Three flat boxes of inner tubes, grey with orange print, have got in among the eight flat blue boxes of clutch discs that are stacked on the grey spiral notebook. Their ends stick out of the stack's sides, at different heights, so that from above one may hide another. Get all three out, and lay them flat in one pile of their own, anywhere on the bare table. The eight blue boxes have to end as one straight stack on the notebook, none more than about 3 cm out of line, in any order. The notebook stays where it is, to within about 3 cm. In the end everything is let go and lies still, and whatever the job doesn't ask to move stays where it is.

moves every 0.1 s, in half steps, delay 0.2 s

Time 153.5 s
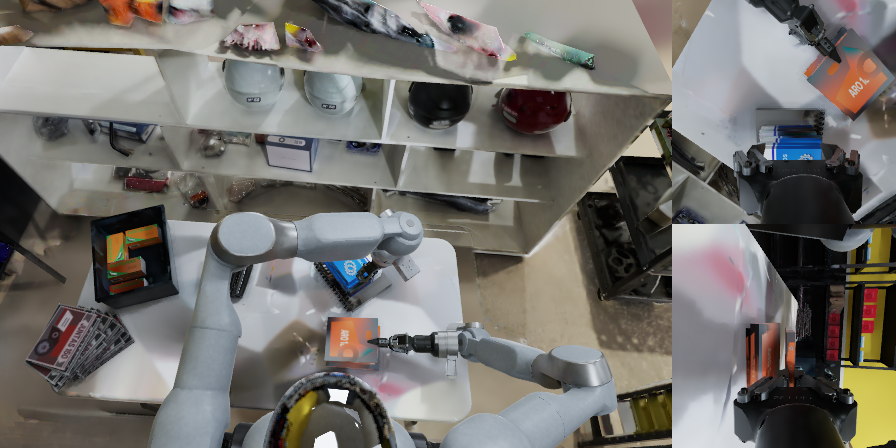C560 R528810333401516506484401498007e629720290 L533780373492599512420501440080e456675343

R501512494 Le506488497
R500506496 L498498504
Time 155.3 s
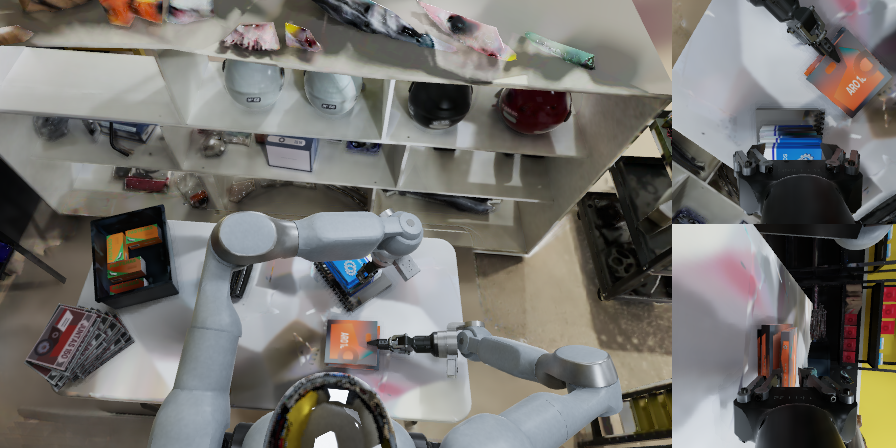C560 R530814332403525505474403499022e631717289 L533780373492599512420501440080e456673343

R570456500
R552418502
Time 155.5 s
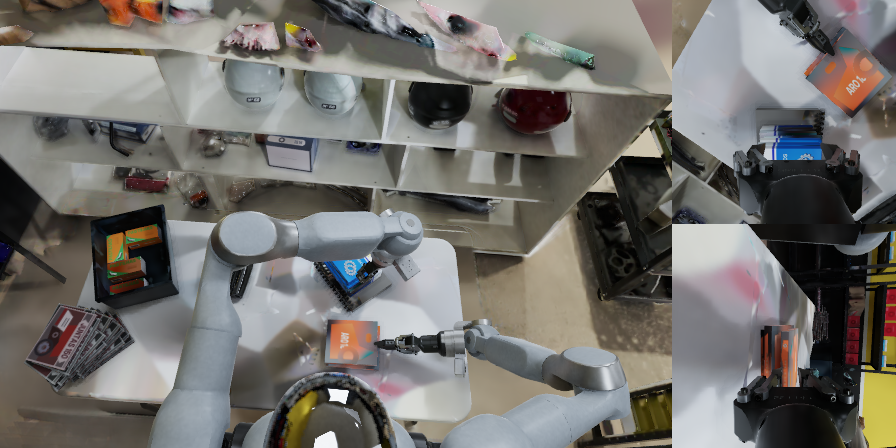C560 R536813331404528504472404499022e633714286 L533780373492599512420501440080e456673343

R536394500
R526384501
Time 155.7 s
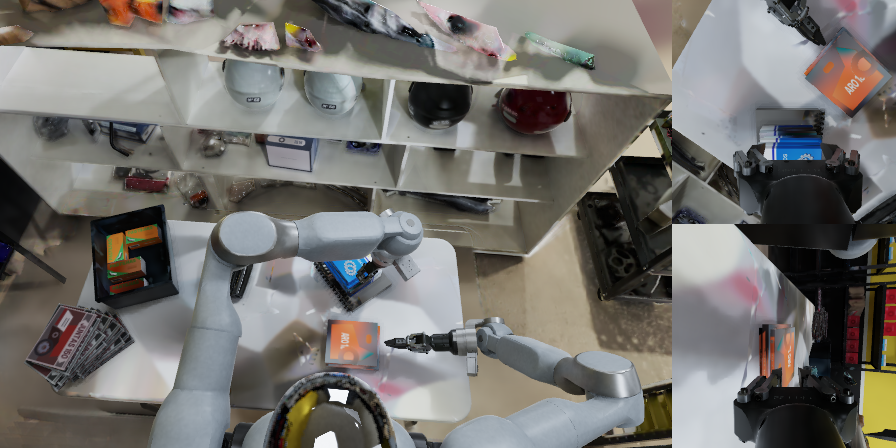C560 R542807331404528504471404499022e636709282 L533780373492599512420501440080e456673343

R524386501
R516420502
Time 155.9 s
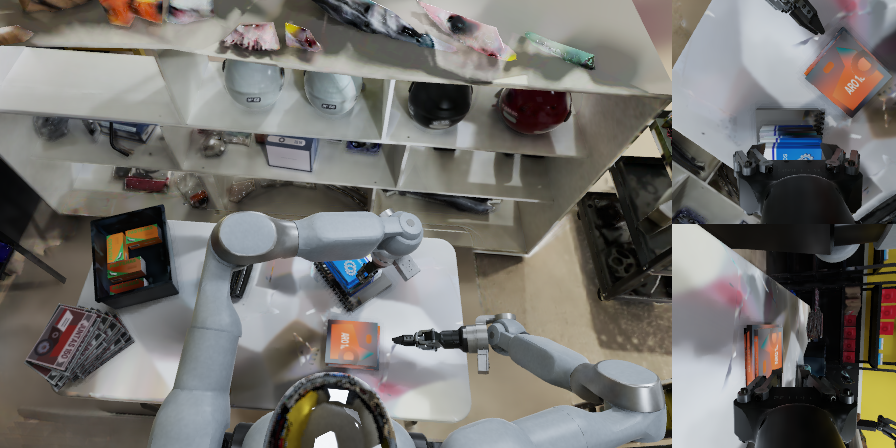C560 R546797331404529504471404500022e639703276 L533780373492599512420501440080e456673343

R510452503
R504480500
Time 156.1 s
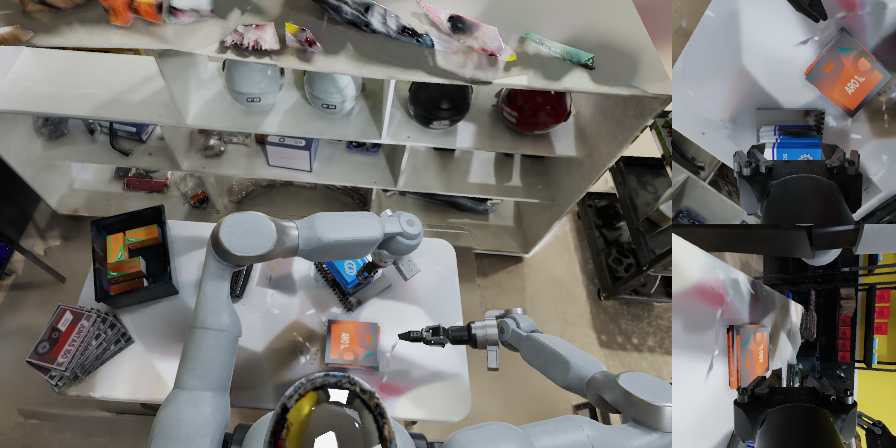C560 R548787331404528504472404500022e641698270 L533780373492599512420501440080e456673343

R504494502
hold
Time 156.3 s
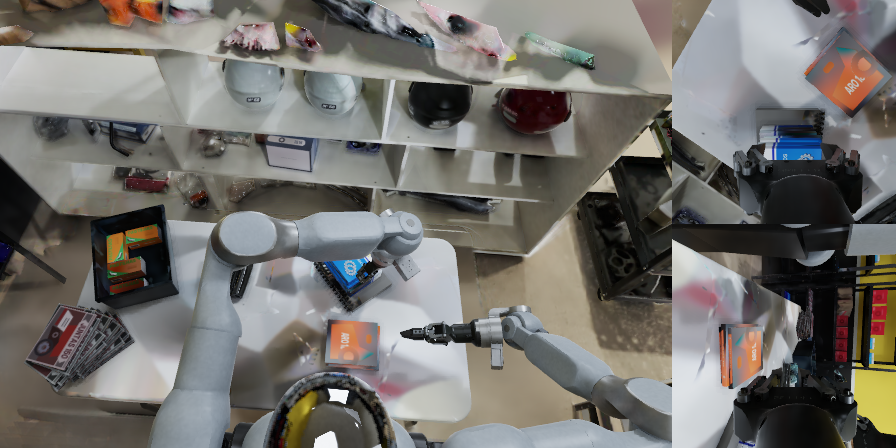C560 R549783331404528504472404499022e642696267 L533780373492599512420501440080e456673343

hold
hold
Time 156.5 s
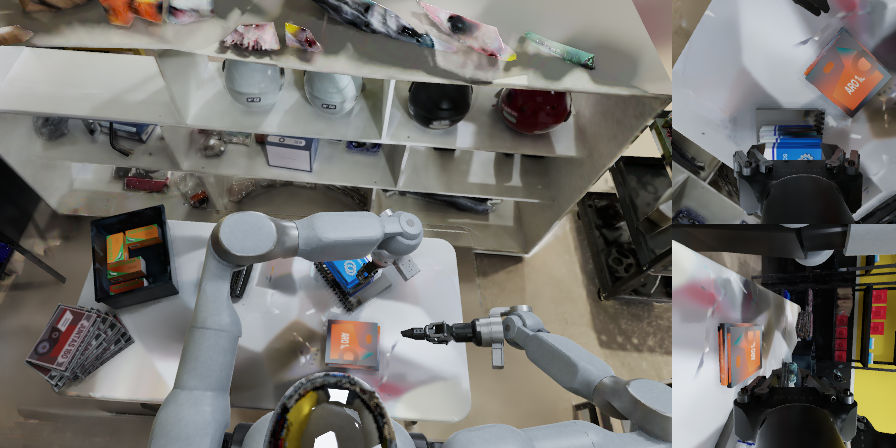C560 R549782331404528505472404499022e642696267 L533780373492599512420501440080e456673343

hold
hold
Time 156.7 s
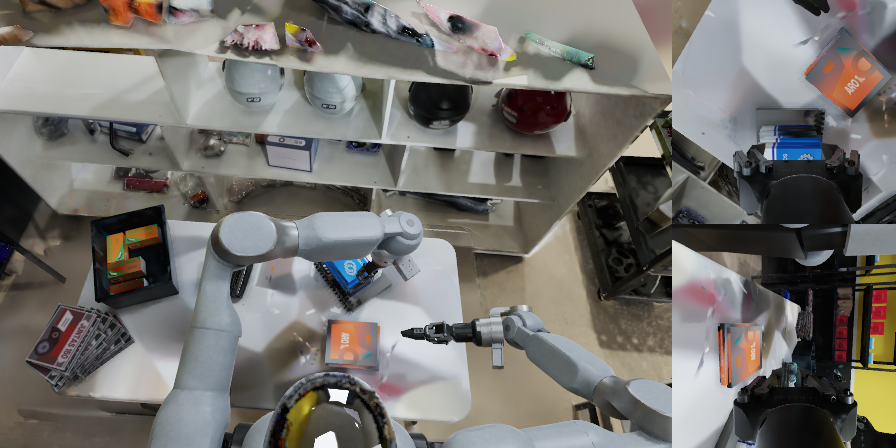C560 R549782331404528504472404499022e642696267 L533780373492599512420501440080e456673343

hold
hold
